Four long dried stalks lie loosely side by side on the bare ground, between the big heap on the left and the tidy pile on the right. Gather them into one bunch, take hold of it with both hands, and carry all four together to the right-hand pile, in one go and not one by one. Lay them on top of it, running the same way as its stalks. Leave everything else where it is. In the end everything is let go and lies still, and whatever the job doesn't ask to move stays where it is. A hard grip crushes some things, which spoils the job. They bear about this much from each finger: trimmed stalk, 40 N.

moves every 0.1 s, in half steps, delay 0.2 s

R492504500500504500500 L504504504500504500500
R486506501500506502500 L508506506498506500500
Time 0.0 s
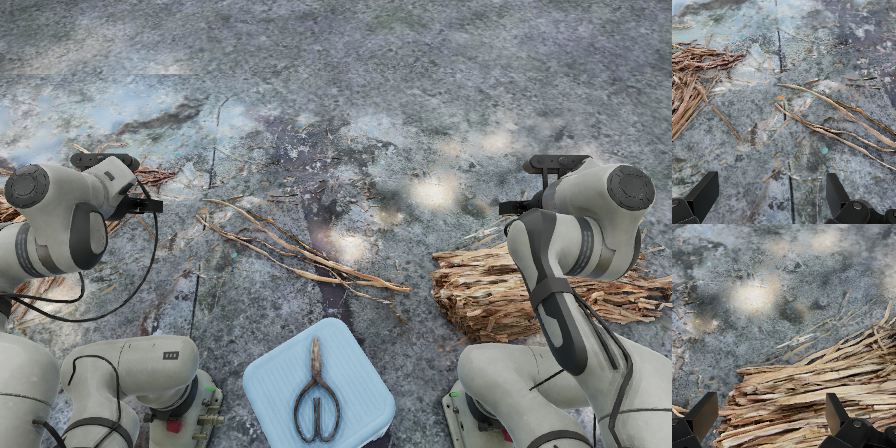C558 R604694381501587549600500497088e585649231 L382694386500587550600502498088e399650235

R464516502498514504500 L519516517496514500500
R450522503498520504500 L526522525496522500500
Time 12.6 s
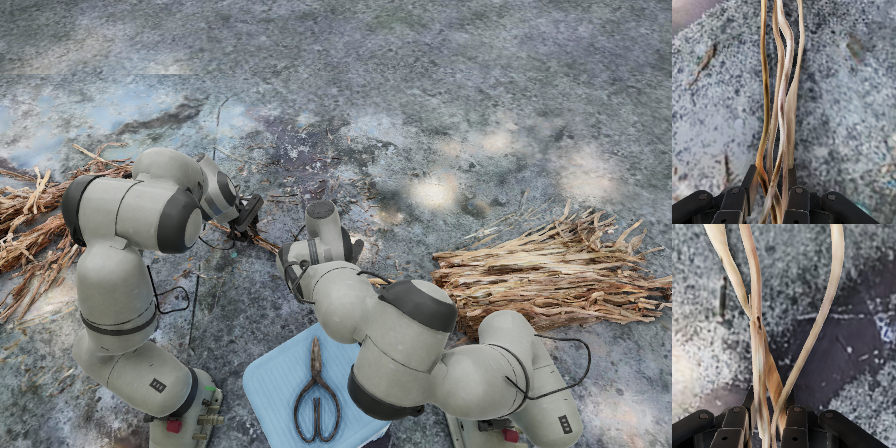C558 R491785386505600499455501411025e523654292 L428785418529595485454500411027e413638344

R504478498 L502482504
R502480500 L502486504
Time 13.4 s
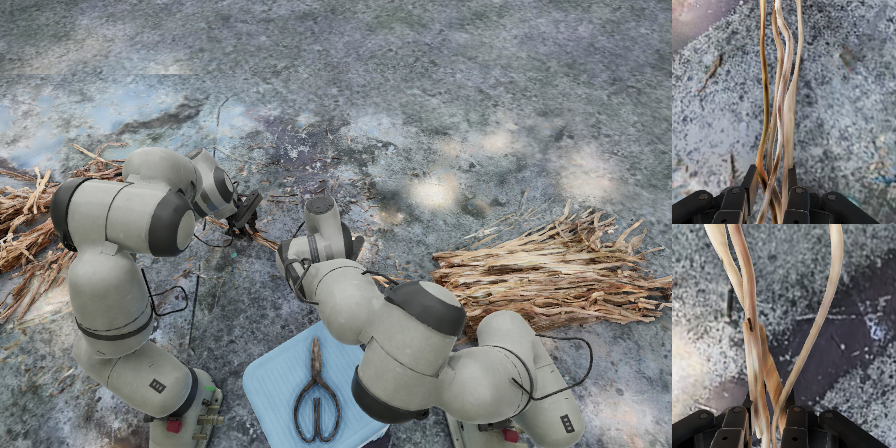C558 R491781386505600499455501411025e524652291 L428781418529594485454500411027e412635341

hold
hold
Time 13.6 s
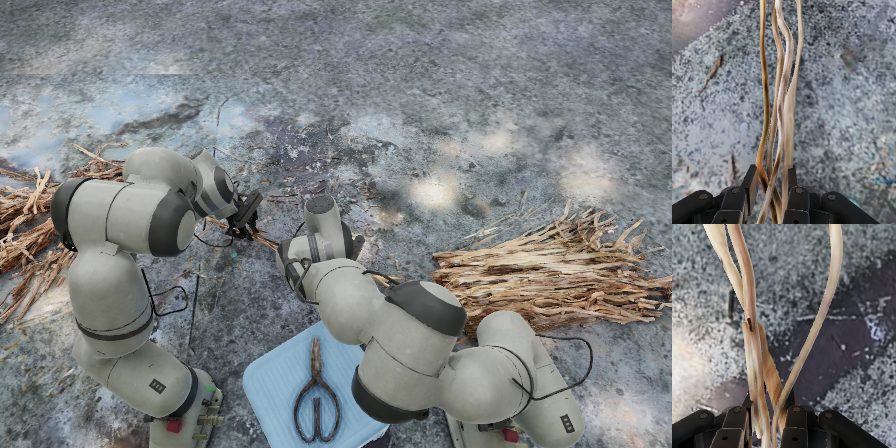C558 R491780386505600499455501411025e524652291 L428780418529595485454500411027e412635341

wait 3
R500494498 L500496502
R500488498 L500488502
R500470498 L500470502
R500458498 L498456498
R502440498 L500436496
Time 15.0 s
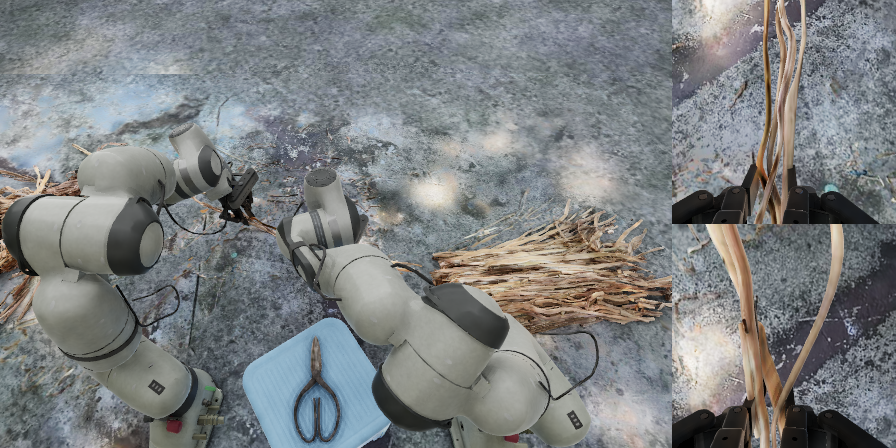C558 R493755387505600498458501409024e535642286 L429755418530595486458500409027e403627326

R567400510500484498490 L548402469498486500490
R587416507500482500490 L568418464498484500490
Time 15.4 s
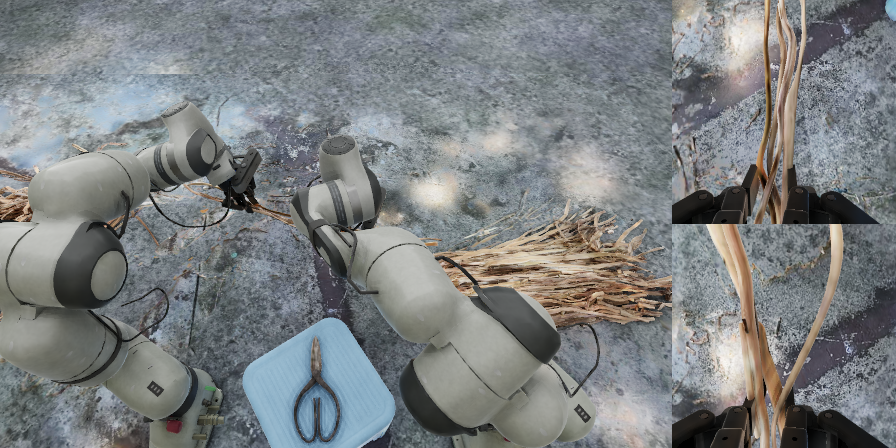C558 R505733390505600499467500406024e545634282 L438734414532594490468500405027e396622312

R611452509500478500490 L594456456500482502490
R613464511502478500490 L598470456500480500490
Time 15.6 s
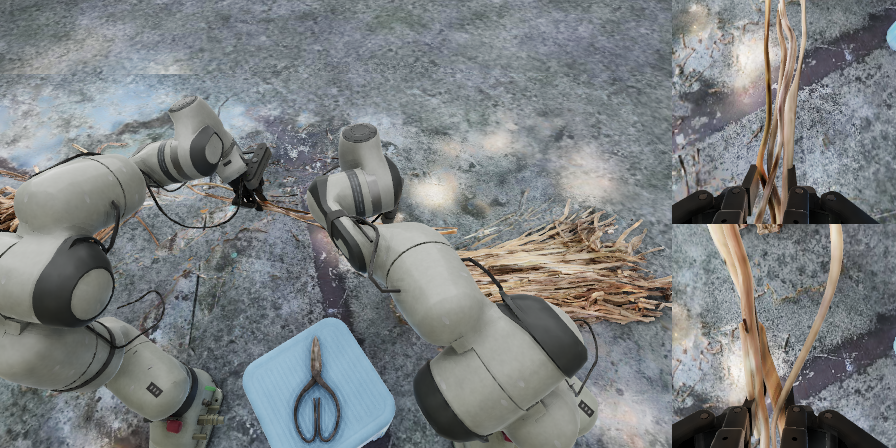C558 R515727390505600499473500404024e549632279 L447726410532594491474500403027e395622307

R615470511502478500490 L602478456500480500490
R613478513502478500490 L602486458500480500490
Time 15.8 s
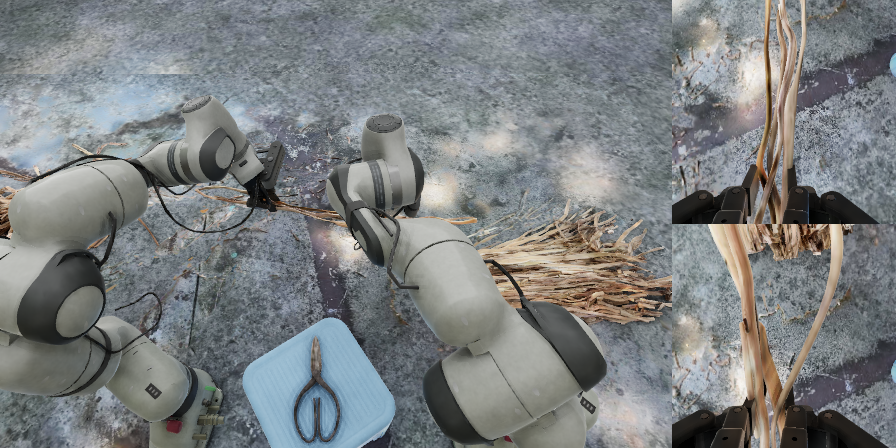C558 R527722391505600498481499402024e552631277 L458722406532594494482500402027e394621303

R613482513502478500490 L604490458500482500490
R611486513502480500490 L604494460500482500490
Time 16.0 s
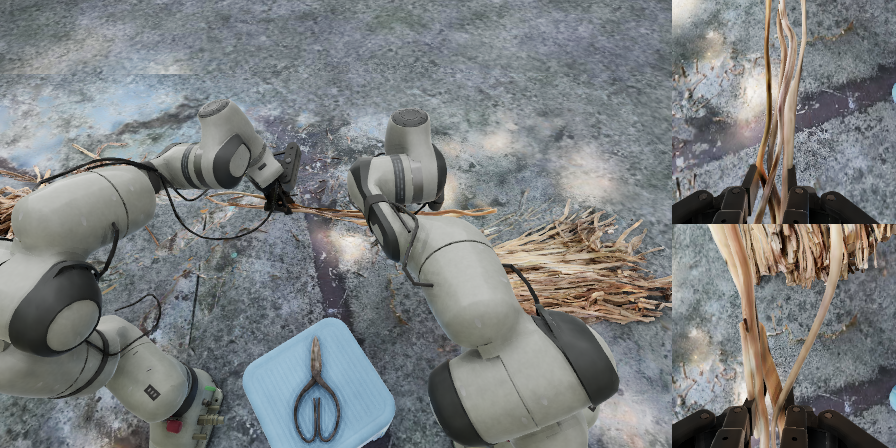C558 R539720392505600499488500401024e554630276 L469720402533594497489500401027e395621302

R609490514504480500490 L604498460498482502490
R609494512504482500490 L604502460498484502490
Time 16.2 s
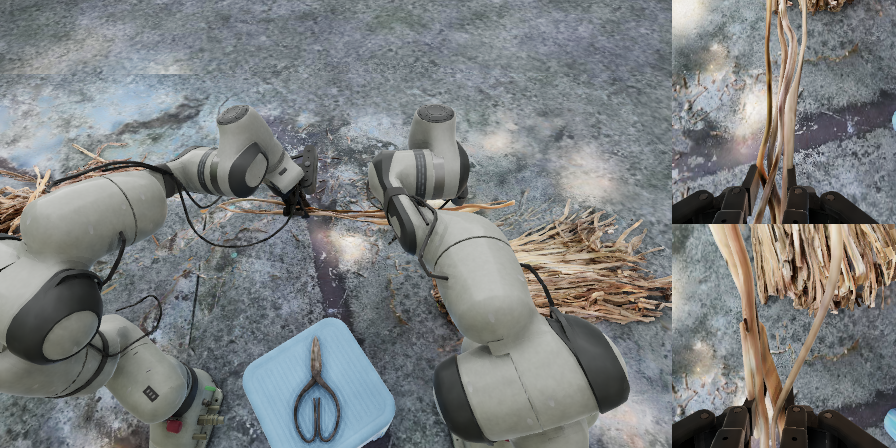C558 R550719393505600499495499400024e556630276 L480718398533594499496500400026e397621301

R609496510504482500490 L606504462500486502490
R609498506504484500490 L606506462500486502490
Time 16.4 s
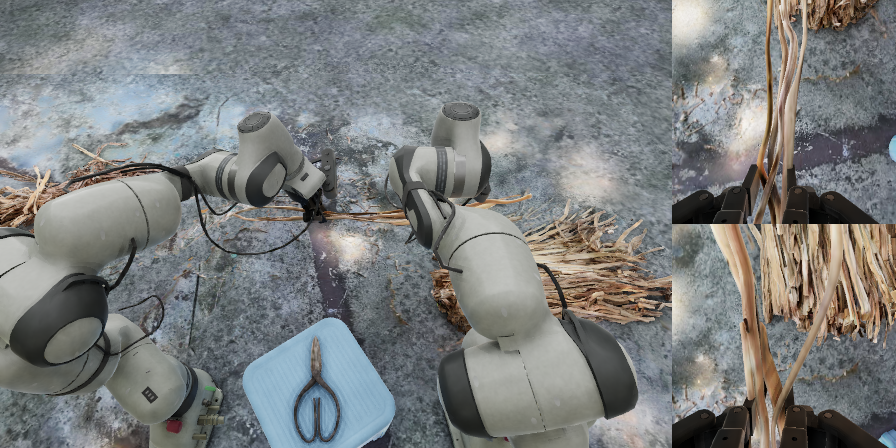C558 R562719394505600499502499400024e557629276 L491718394533594501503500400026e399621302

R606502502502486500490 L606508462498488502490
R606508496502488502490 L604512462498492504490
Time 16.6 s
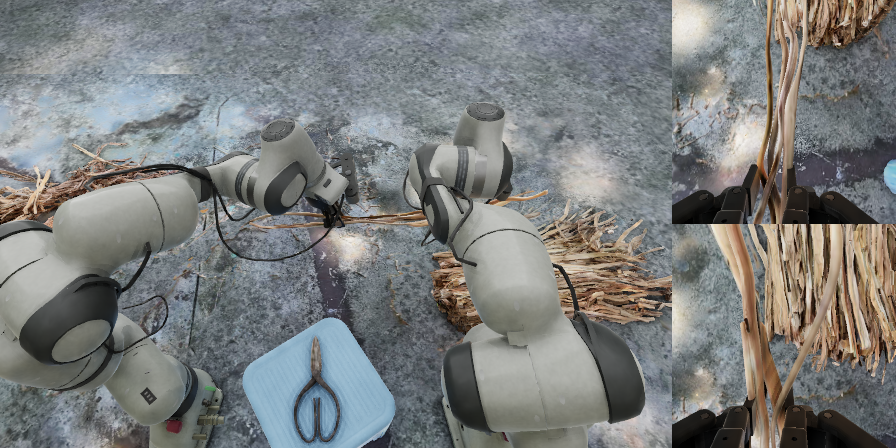C558 R573719394505600500507499400024e559628276 L503718390533594503508500400026e403622304

R606512494502490504490 L604512464498492504490
R607520486504494506479 L606514460498496508476
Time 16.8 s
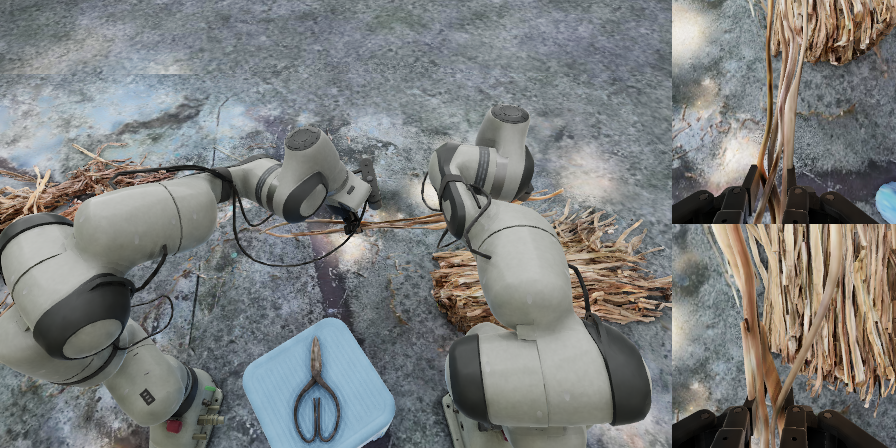C558 R584720393505600499511499401023e560628277 L514719386532594504512500401025e408622307

R609522479504496506481 L608514459498498508477
R609526475504498506483 L606516462499500510478
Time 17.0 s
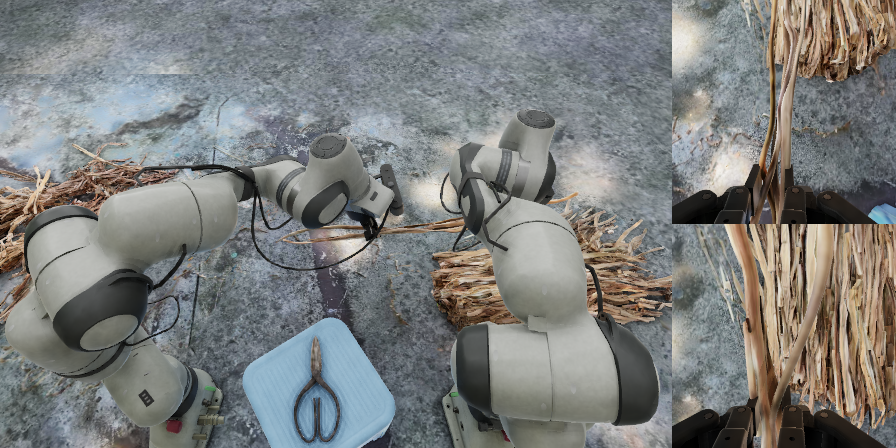C558 R595722391502600499514499401019e562627278 L525720382531595505515500401023e413624310

R607528476502498506484 L606516462499502510478
R607534478502498508484 L606520464499502510490
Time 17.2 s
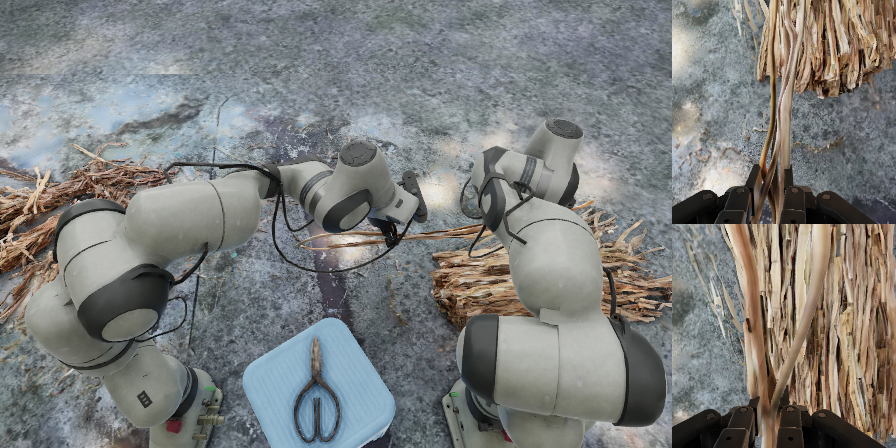C558 R606726387500600499514499401017e564626280 L536722379529596505516500401022e420627314

R609534477502498508490 L608520463497500510490
R607536478502498506490 L606524462497500510490
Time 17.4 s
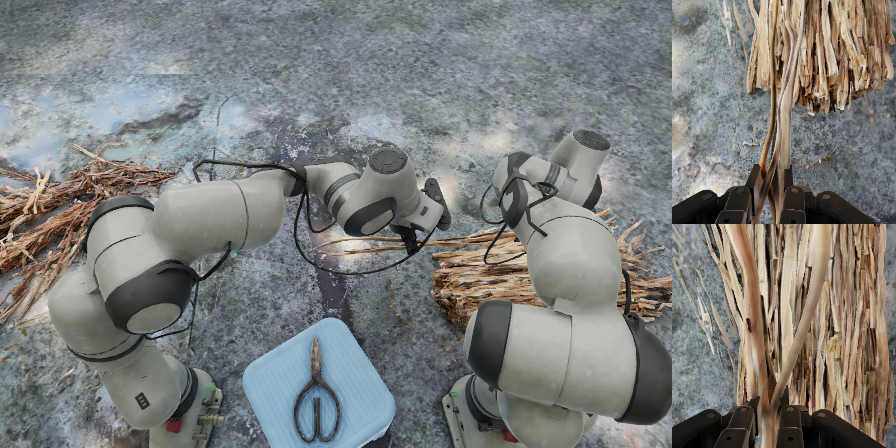C558 R617730383497600499514499401017e567624283 L547724375526596504516500401022e428631318

R603536478502498506490 L604524464499500510490
R595534482 L594526468498502508490
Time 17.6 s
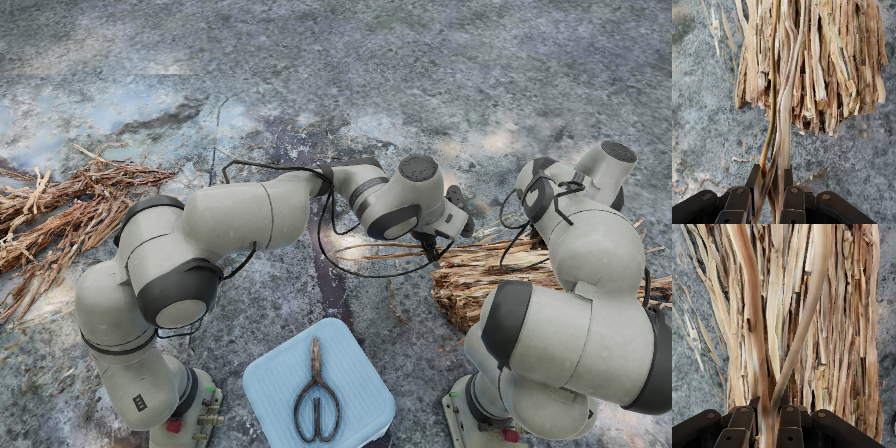C558 R628734380494600498514499401016e572623287 L558726371523597504516500401022e436636321

R589534483502498504490 L590526471498502508490
R579532489 L577528475498502506490
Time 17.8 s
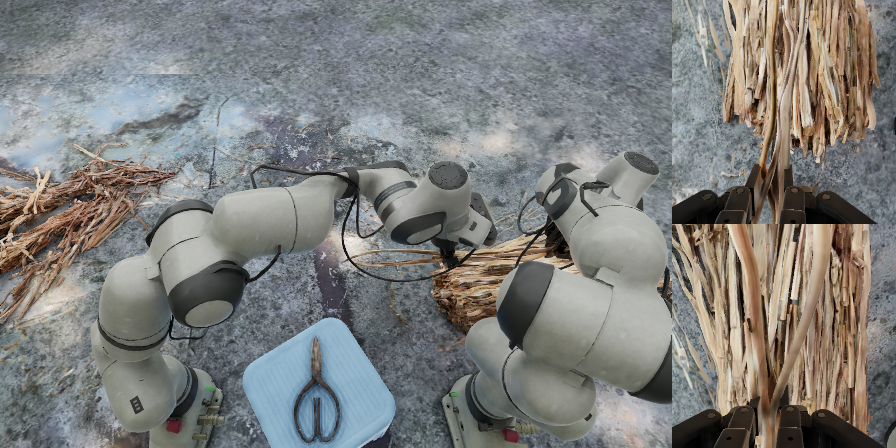C558 R638739376492600498515499401016e578622291 L569729368520598503516500401022e445643324

R572532492502498502490 L571530476
R562532492 L559532478
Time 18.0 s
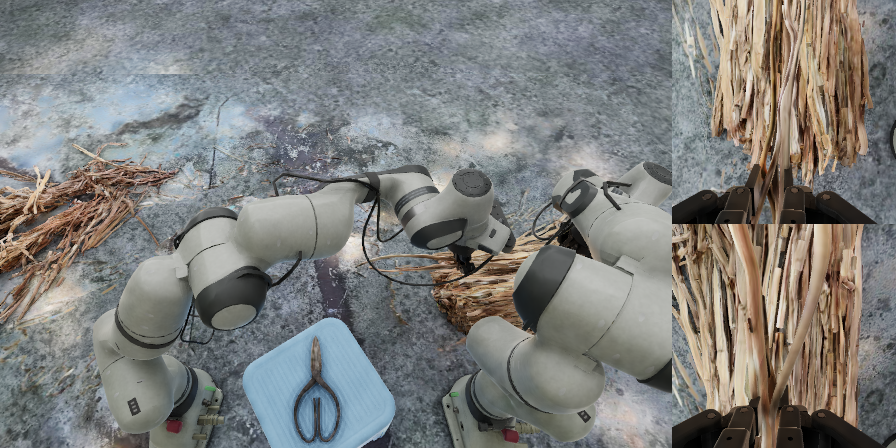C558 R646743374490599498515499401016e583621295 L577733366518598503515500401022e452651325

R554530495 L551532481500500504490
R540528500 L539532484
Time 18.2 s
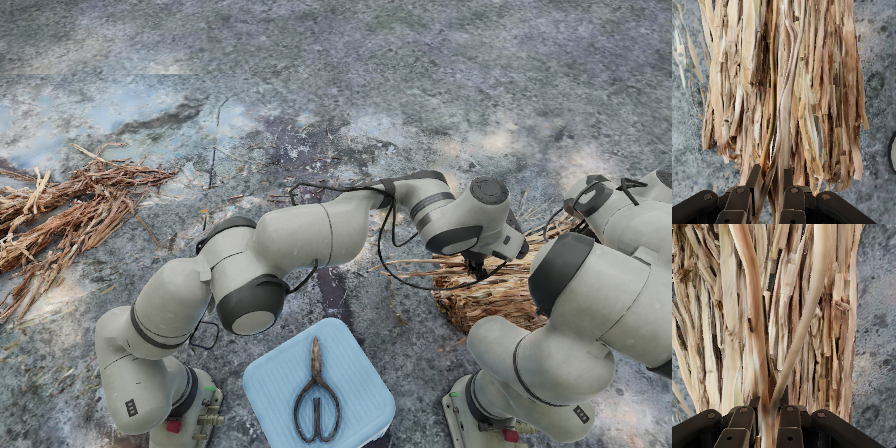C558 R653747372489599498515499401016e589621298 L584736364518598503515500401021e458659325

R534526500 L531532486
R522524501 L519526491
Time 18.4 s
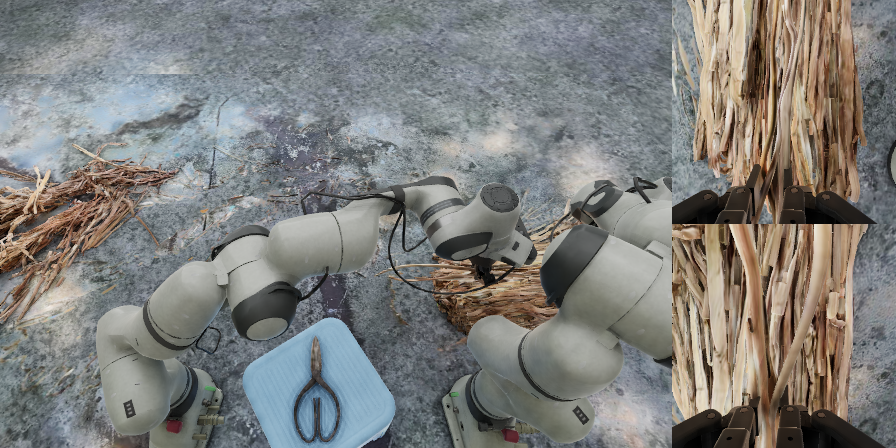C558 R659752370489599498515500401016e594622301 L589741362516599503516500401021e464667325

R516526501 L516520493
R510522501 L510508493
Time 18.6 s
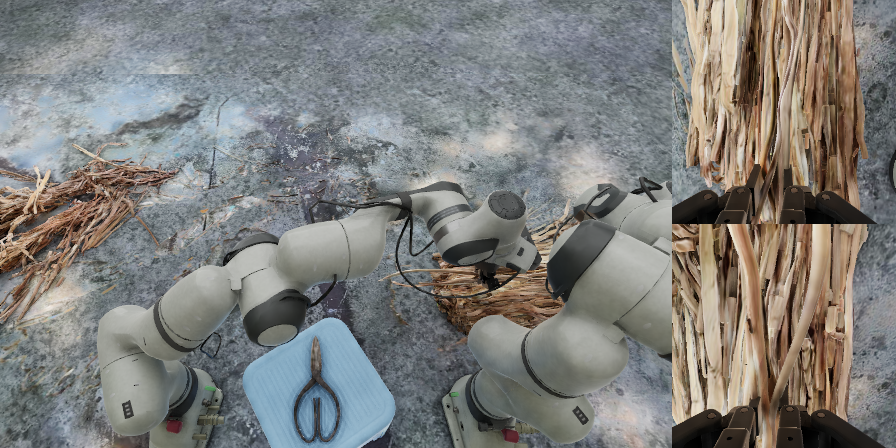C558 R660753370489599498515500401016e596622302 L591744361516599503516500401021e466671324

R508518502 L510502493
R506514504 L508494494
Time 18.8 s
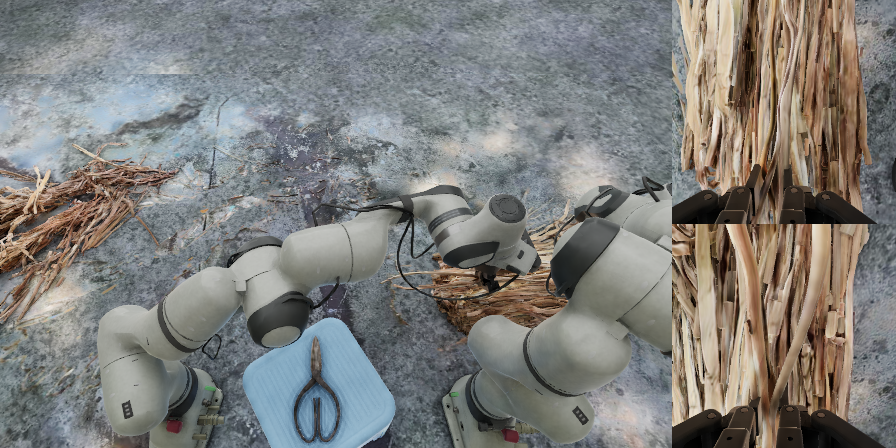C558 R661755370489599498515500401016e597622303 L592747361515599503516500401021e467673325

R506512504 L508492494
R506510504 L508490494
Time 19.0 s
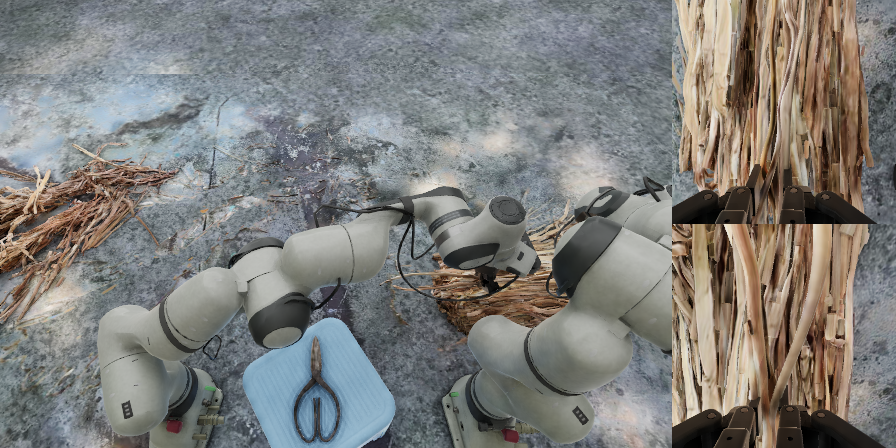C558 R661756370489599498515500401016e597622303 L592747361515599503516500401021e467674324

R506510504 L508490494
R506510504 L508490494
R504510504 L506492494
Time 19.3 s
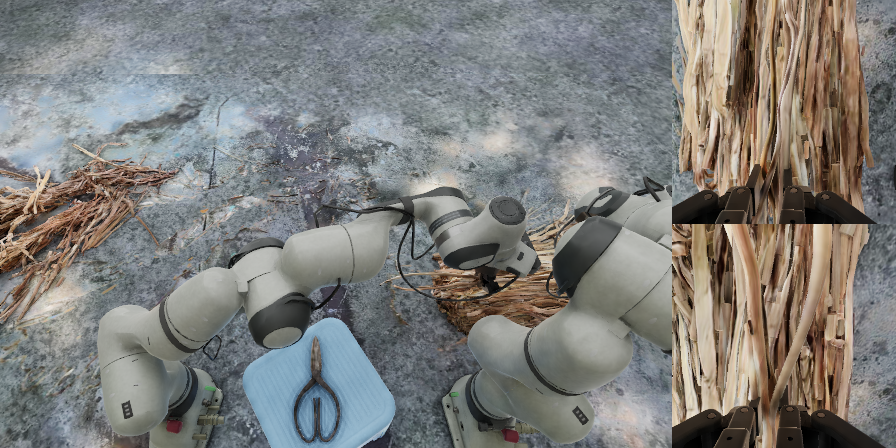C558 R661756370489599498515500401016e598622303 L592747361515599503516500401021e467674324

R502510504 L504494496
R502510504 L504494496
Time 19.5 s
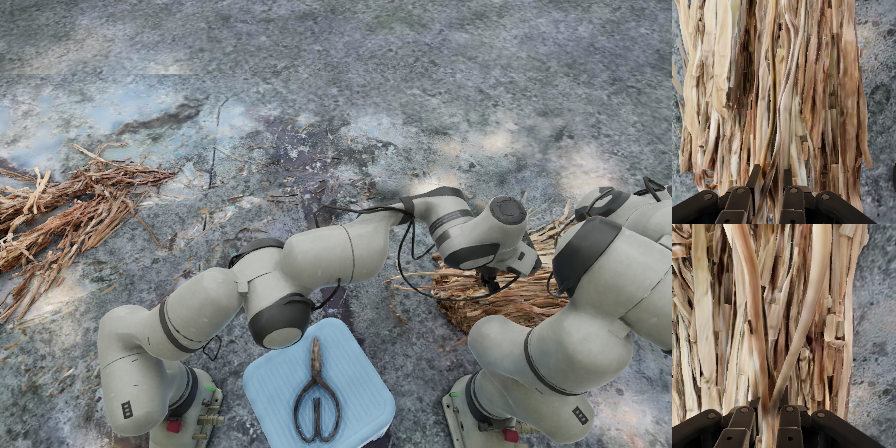C558 R662756370489599498515500401016e598622303 L592747361515599503516501401021e467674324

R502510504 L504494496
R502510504 L504496496
R502510504 L504496496
R502510506 L504496496
R502510506 L504496496
R502510506 L504496496
R502510506 L504496496
R502510506 L504496496
R502510506 L502498496
R502510506 L502498496
R502510506 L502498496
R502510506 L502498496
R502510506 L502498496
R502510506 L502498496
R502510506 L502498498
R500510506
R500510506
R500510506
R500510506502500500514 L502500496498502498514
R500508506502500500507 L502502496498502498507
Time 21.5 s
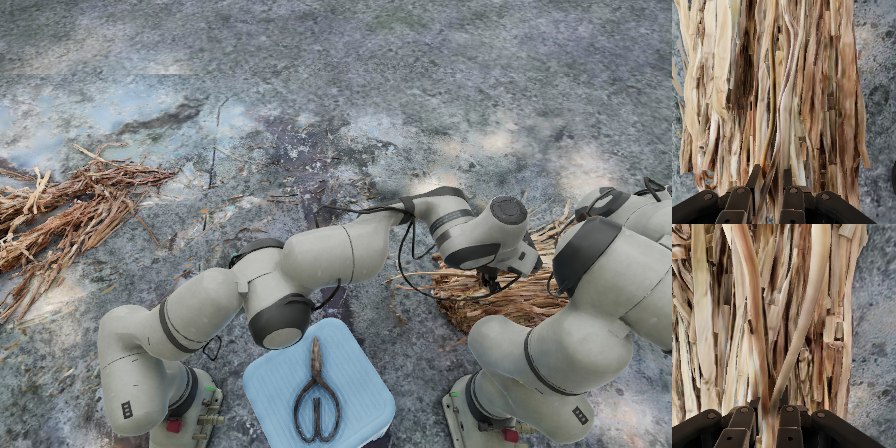C558 R662756370489599498515500401016e598622303 L592747361516599503516501401021e467674324

R500508506502500500523 L502504496500500498521
R507498510504500498514 L492510496500500502514
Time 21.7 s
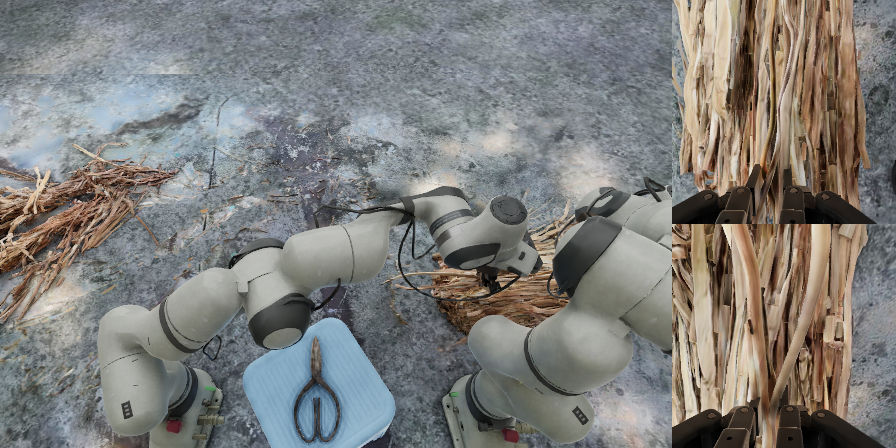C558 R662756369489599498515499401021e598622303 L593746361517599503515500401024e467674324

R506488508504500500532 L490512499500500504528
R502492502502500500522 L490508501500500504518
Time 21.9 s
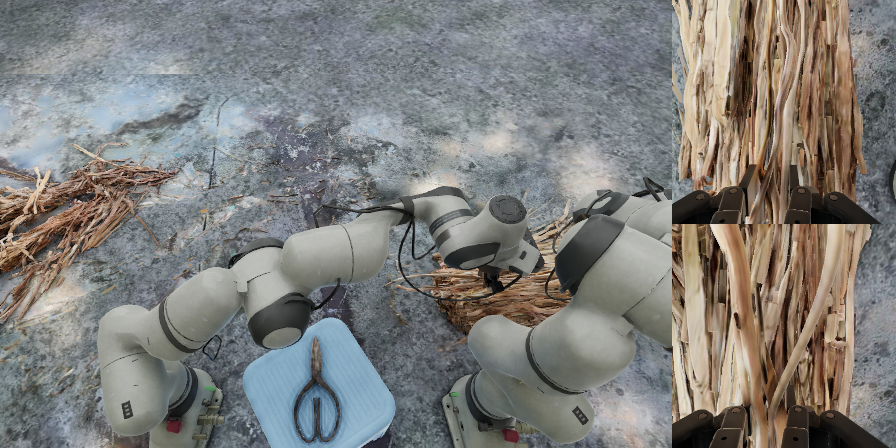C558 R661758370489599498515500401031e599622304 L594746360518598503515500401035e467674324

R502488500500500500519 L488500499498500504516
R502482502500500500512 L486492499498500504509
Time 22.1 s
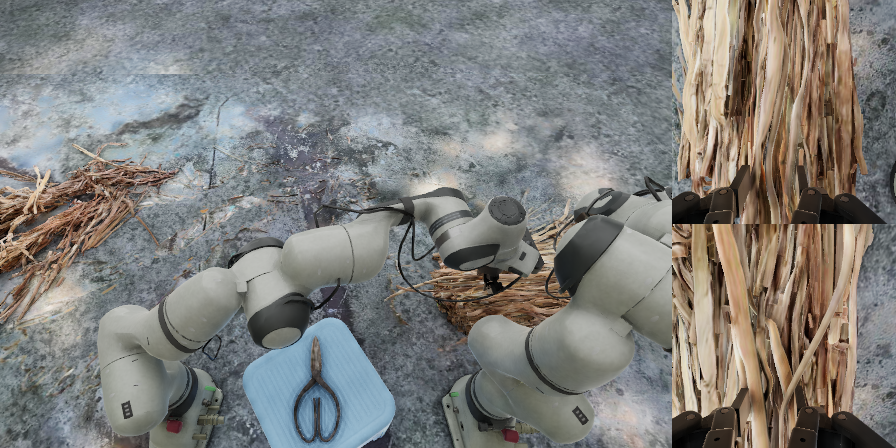C558 R662757370489599499515501401043e598622304 L594746361518598503516500401046e467673324

R500462500 L482468499
R500448500 L476450497
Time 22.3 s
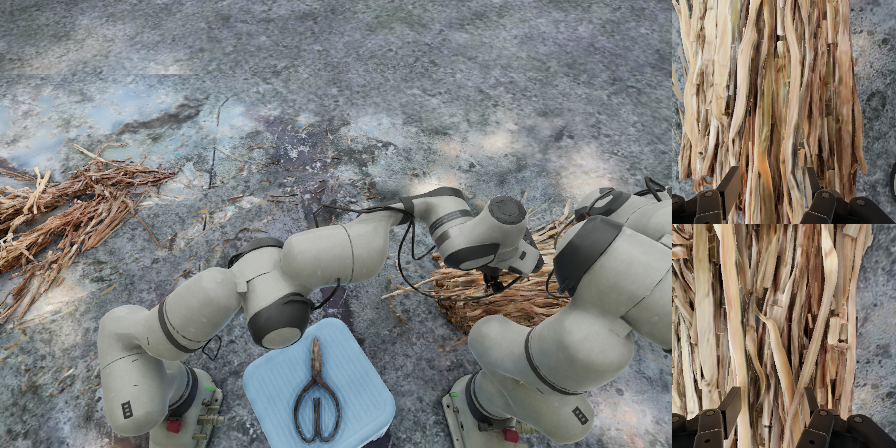C558 R662756370489599499515501401057e598622303 L594745361518598503516500401058e467673324

R500422498 L466428498
R500408500 L458418501
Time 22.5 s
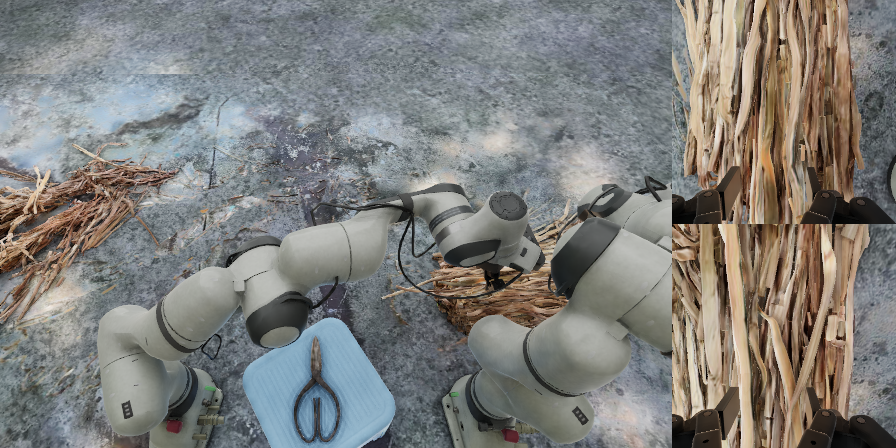C558 R662752371489599499515501401058e596622302 L593741361518598503516500401058e466671324

R500398500 L448410503
R500396500 L442410503
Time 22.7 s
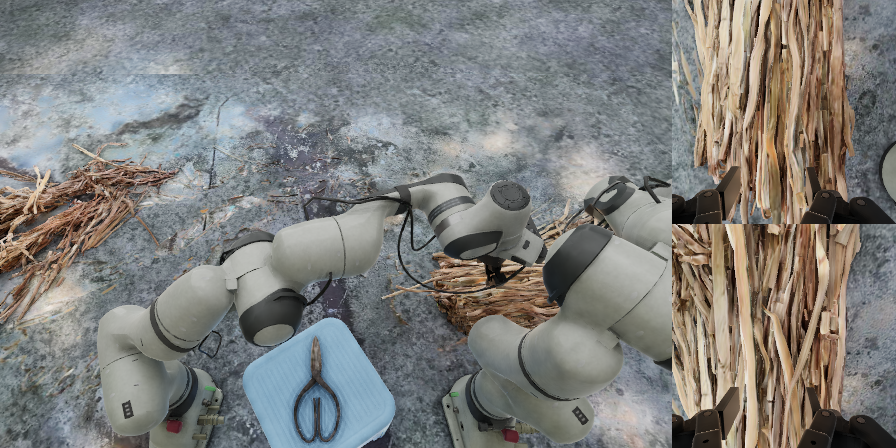C558 R662744370489599499515501401058e592621299 L591732361518598503516500401058e464666324

R500398498 L438412504
R500398498 L436414506
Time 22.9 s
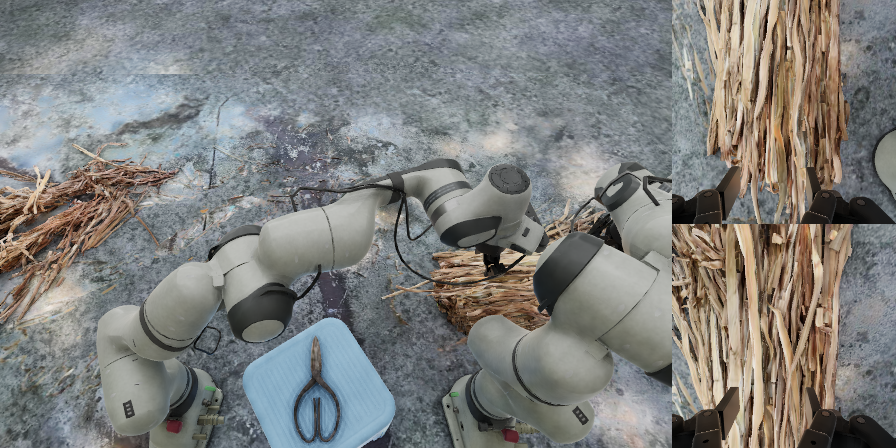C558 R662733371489599499515501401058e588621296 L586721362518598503516500401058e460660324

R500426500 L448442503
R500454500 L464470500
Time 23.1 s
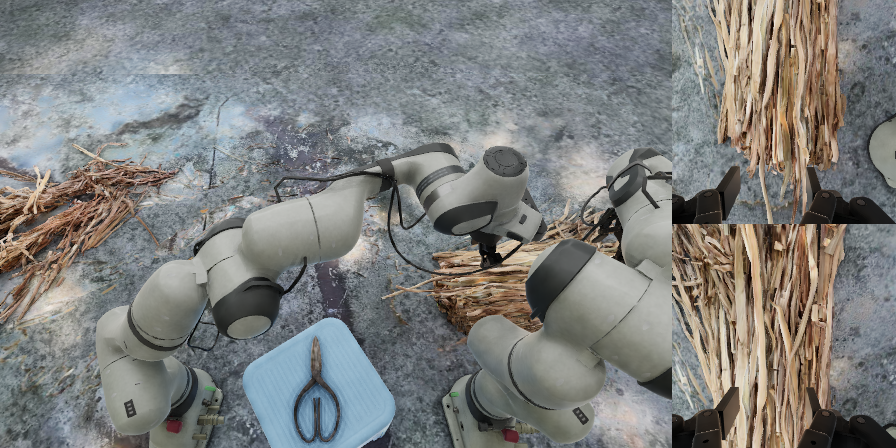C558 R662722371489599499515501401058e585621293 L581711363518598503516500401058e456654323

R500488500 L484502495
R502496500 L490510497
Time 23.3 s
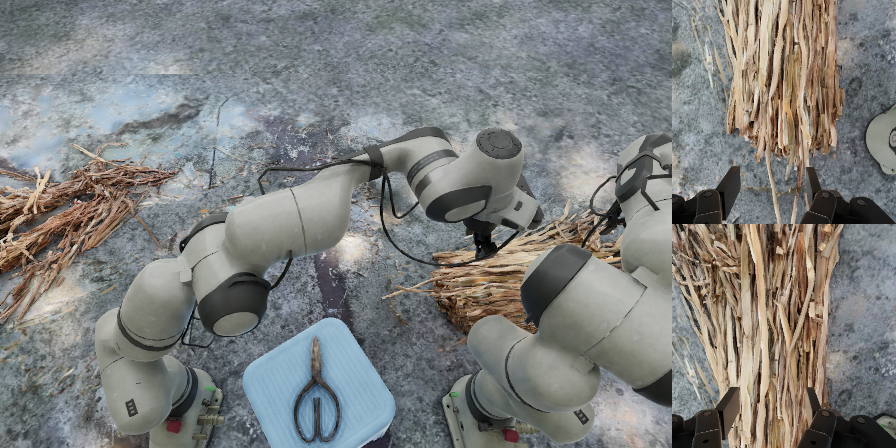C558 R662715371489599499515501401058e583621292 L577704364518598503516500401058e452650323

L490510497
L490510497
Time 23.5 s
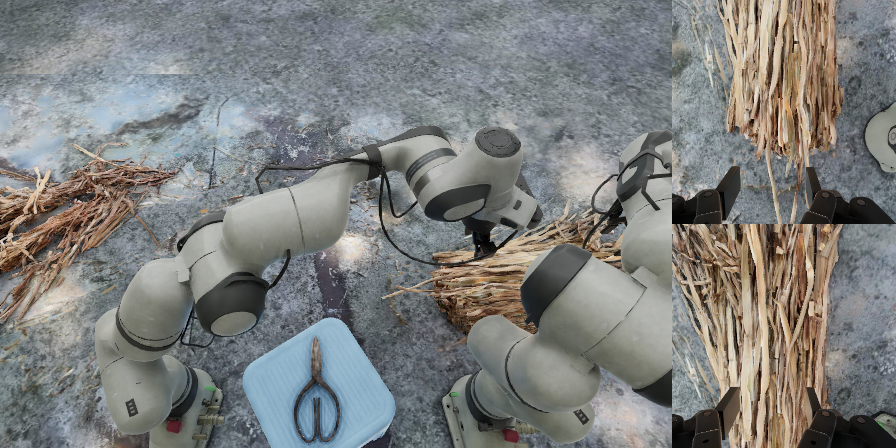C558 R662714371489599499515501401058e583621292 L577703364518598503516500401058e452649323

L494506496
L496500498
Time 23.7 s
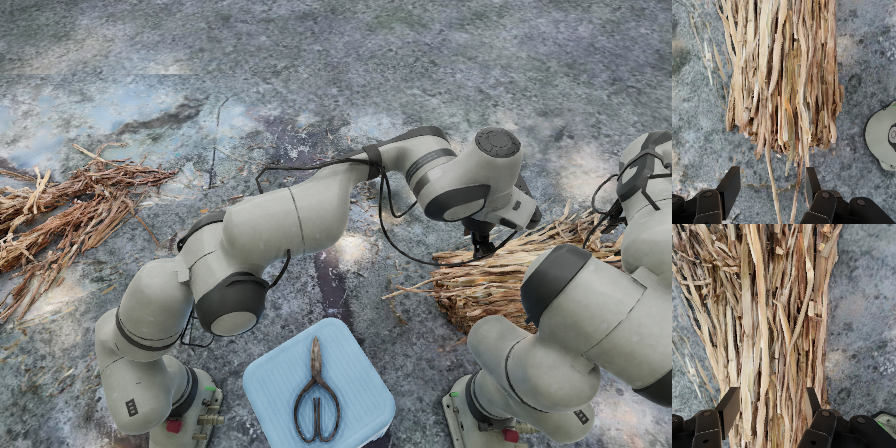C558 R662714370489599499515501401058e583621292 L576704364517598503516500401058e452649323

hold
hold
